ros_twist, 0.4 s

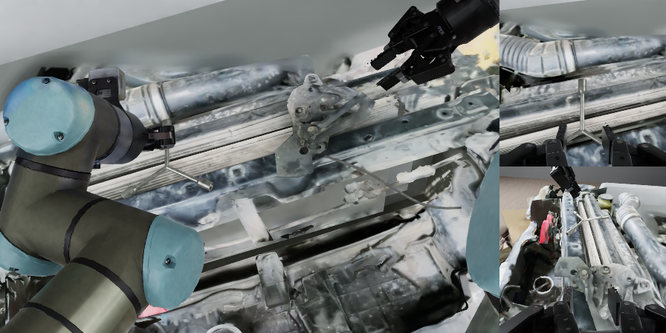R 533 -283 316, 15 79 -60, 99 -12 10, 42. L 554 118 291, 60 -13 -79, -23 -97 -2, 41. Camera 12 1 794, 65 -5 -76, -25 -96 -16

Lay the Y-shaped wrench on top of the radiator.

finished: true
